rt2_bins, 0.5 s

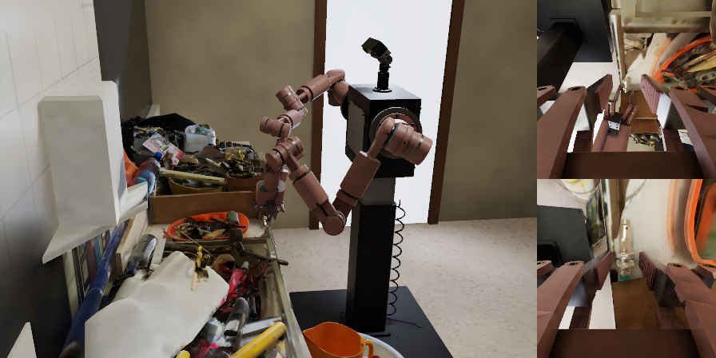R 382 62 26, 24 8 -97, 97 -3 24, 38. L 385 214 99, -1 -60 -80, 100 -1 0, 40. Camera 552 1838 827, -10 -93 -34, -99 10 0

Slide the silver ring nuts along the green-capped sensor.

0 126 130 128 128 128 129 139 128 128 128 128 128 128 129
